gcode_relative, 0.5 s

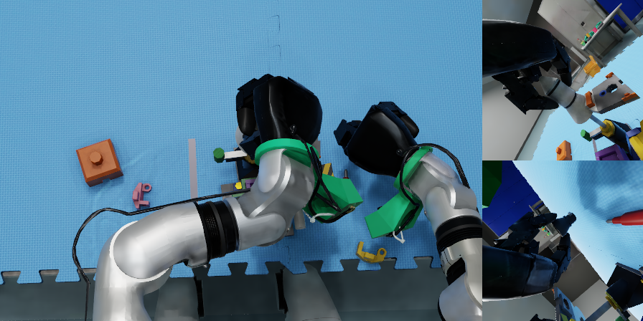R 404 -198 75, 60 -22 -76, 35 94 0, 35, tips -3 60 135, -4 103 133, -43 38 56. L 378 -18 219, 37 54 -76, -81 58 2, 37, tips 10 -64 134, 7 -106 135, -37 -38 67. Camera 79 29 1040, 29 -2 -96, -7 -100 0

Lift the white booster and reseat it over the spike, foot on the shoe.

T1 G91 G1 X0.0 Y0.0 Z0.0 A0.0 B0.0 C0.0 S0.0
T2 G91 G1 X0.2 Y-0.3 Z18.2 A0.0 B0.0 C0.0 S0.0
